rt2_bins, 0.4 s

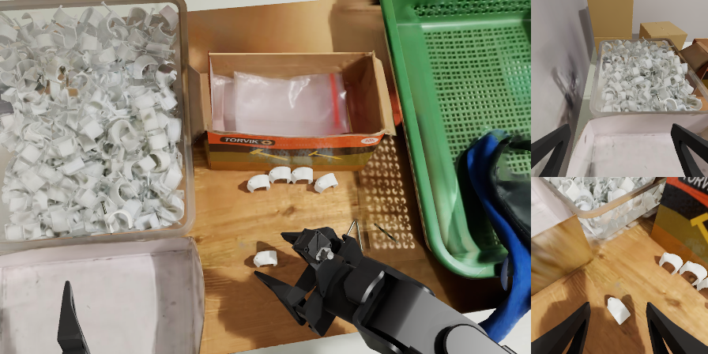R 472 -31 45, 51 65 -57, 76 -64 -4, 55. L 438 241 144, 93 2 -36, 1 -100 -3, 99. Camera 373 56 709, 29 -12 -95, -10 -99 9

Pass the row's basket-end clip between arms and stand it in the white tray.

0 131 127 127 127 130 186 125 128 128 128 128 128 128 2
